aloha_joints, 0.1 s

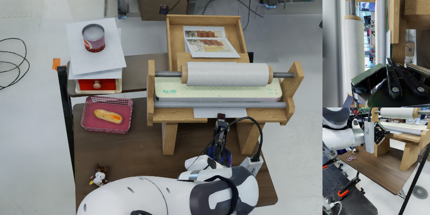R joints 64 51 -56 -135 -153 123 119, 650 -48 234, 97 -22 -6, -6 -1 -100, 2. Camera 136 190 1093, 54 -7 -84, -4 -100 6
[1.118, 0.897, -0.971, -2.358, -2.662, 2.141, 2.080, 0.02]

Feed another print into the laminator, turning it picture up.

[1.100, 0.928, -0.969, -2.333, -2.672, 2.131, 2.113, 0.00]
